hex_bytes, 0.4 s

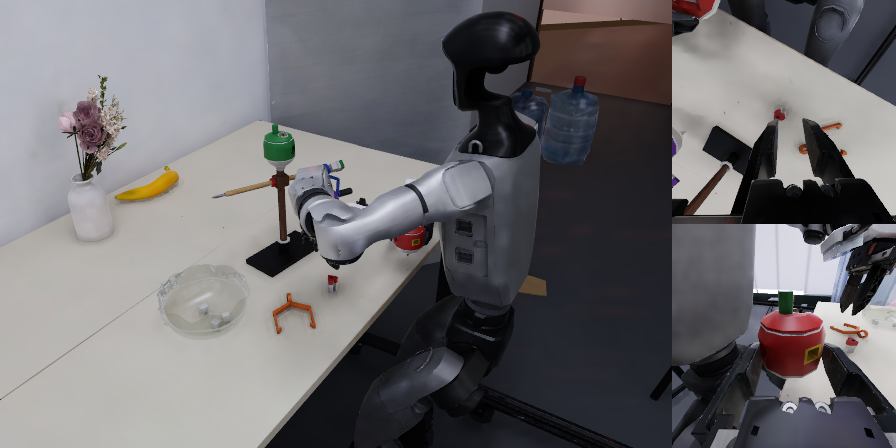R 147 640 980, -21 3 -98, -98 -1 21, 60. L 6 626 890, 23 97 10, -8 12 -99, 26. Camera 718, 0 52 85, 100 0 0

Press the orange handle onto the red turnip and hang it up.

8008008008008008007916929248687A969691CAFC
